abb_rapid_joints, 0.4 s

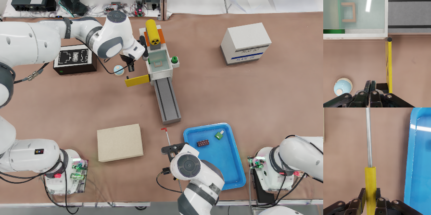R joints -3 -47 99 -137 62 130 41, -38 -39 105, 1 5 -100, 23 -97 -5, 18. L joints 3 16 -42 -119 15 131 30, 463 182 182, 0 0 -100, -98 -22 0, 0. Camera -86 18 1053, 35 1 -94, -1 -100 -1
T_ROB_R: MoveAbsJ [-2.6,-46.7,98.9,-137.0,61.9,129.6,41.3], vmax, fine, tool0;
T_ROB_R: g_MoveTo 17.9;
T_ROB_L: MoveAbsJ [3.1,15.8,-42.3,-118.8,15.1,130.9,30.3], vmax, fine, tool0;
T_ROB_L: g_MoveTo 0.3;

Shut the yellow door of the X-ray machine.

T_ROB_R: MoveAbsJ [-2.9,-46.9,101.4,-137.6,62.5,129.0,42.5], vmax, fine, tool0;
T_ROB_R: g_MoveTo 0.0;
T_ROB_L: MoveAbsJ [3.2,15.4,-42.4,-119.1,14.9,130.9,30.4], vmax, fine, tool0;
